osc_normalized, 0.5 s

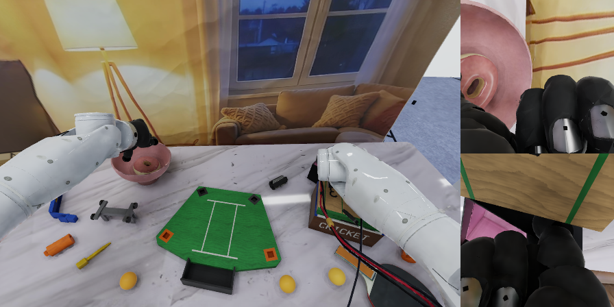R 630 -324 67, 1 0 -100, -67 74 0, 0, tips -44 -124 185, -36 -130 189, -50 -116 104, -25 -109 113, -14 -106 107. L 699 325 161, 32 56 -76, 87 -49 0, 85, tips -53 87 213, -40 192 218, -23 116 122, -2 110 119, 11 106 111. Camera 164 -9 619, 72 1 -69, 0 -100 -2

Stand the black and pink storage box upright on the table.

[0.004, 0.002, 0.000, -0.003, 0.010, 0.001, 0.23, -0.081, 0.086, 0.033, -0.068, -0.134, 0.085, 0.000, 0.000, 0.000, 0.000, 0.000, 0.000, 0.000, 0.000, 0.000, 0.000, 0.000, 0.000, 0.000, 0.000, 0.000, -0.84, 0.000, 0.000, 0.000, 0.000, 0.000, 0.000, 0.000, 0.000, 0.000, 0.000, 0.000, 0.000, 0.000, 0.000, 0.000]
